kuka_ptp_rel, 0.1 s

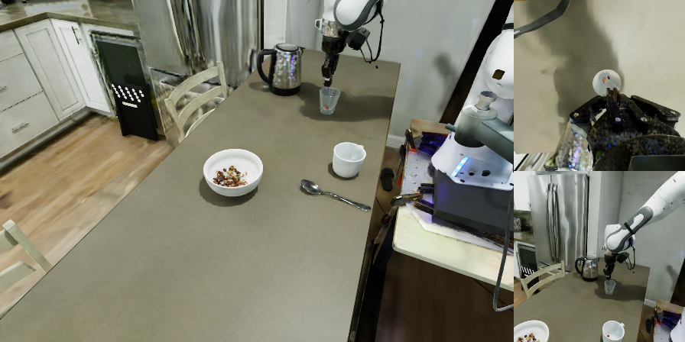R joints -5 1 -11 -139 0 139 -13, 459 -136 122, -4 -1 -100, 4 100 -2, 11. Camera 264 915 620, 31 -68 -67, -91 -41 0

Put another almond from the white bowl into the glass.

PTP_REL {A1 -0.20, A2 -0.13, A3 -0.22, A4 -0.23, A5 0.34, A6 0.37, A7 -0.56}
GRIP(0.0)
